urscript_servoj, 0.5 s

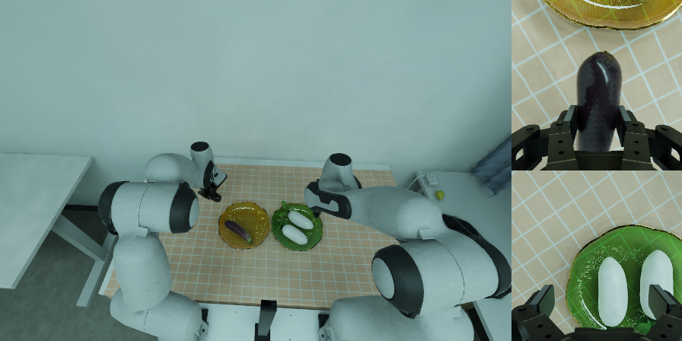R joints 1 -9 8 -147 0 138 88, 437 -241 188, 1 -2 -100, -83 56 -2, 84. L joints -14 16 9 -128 -4 144 74, 545 266 109, -1 0 -100, -87 50 0, 35. Camera -119 30 1128, 63 2 -78, 4 -100 1
servoj([0.0115, -0.1548, 0.1438, -2.5612, -0.0074, 2.4150, 1.5352]) # right
rq_move(2) # right
servoj([-0.2362, 0.2862, 0.1632, -2.2302, -0.0760, 2.5060, 1.2877]) # left
rq_move(151) # left

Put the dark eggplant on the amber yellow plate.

servoj([0.0001, -0.1972, 0.1479, -2.5952, 0.0409, 2.3979, 1.4733]) # right
rq_move(1) # right
servoj([-0.2358, 0.2965, 0.1615, -2.2213, -0.0781, 2.5079, 1.2896]) # left
rq_move(254) # left
